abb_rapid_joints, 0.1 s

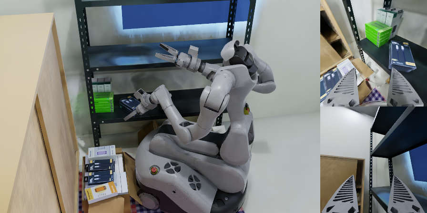R joints -118 -29 -7 -168 7 -6 -20, 415 -130 914, 92 18 34, 19 -98 0, 119. L joints 57 -2 32 -106 -49 66 56, 578 -67 473, 68 -16 -72, -22 -97 0, 111. Camera -219 1467 1710, 30 -77 -56, -93 -37 0
T_ROB_R: MoveAbsJ [-117.8,-28.8,-7.4,-167.7,7.1,-5.6,-19.7], vmax, fine, tool0;
T_ROB_R: g_MoveTo 118.6;
T_ROB_L: MoveAbsJ [56.8,-2.0,32.1,-106.3,-48.8,66.4,55.9], vmax, fine, tool0;
T_ROB_L: g_MoveTo 111.1;

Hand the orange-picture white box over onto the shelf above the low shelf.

T_ROB_R: g_MoveTo 119.4;
T_ROB_L: MoveAbsJ [60.8,-2.3,28.8,-109.3,-43.2,66.5,54.0], vmax, fine, tool0;
T_ROB_L: g_MoveTo 112.3;
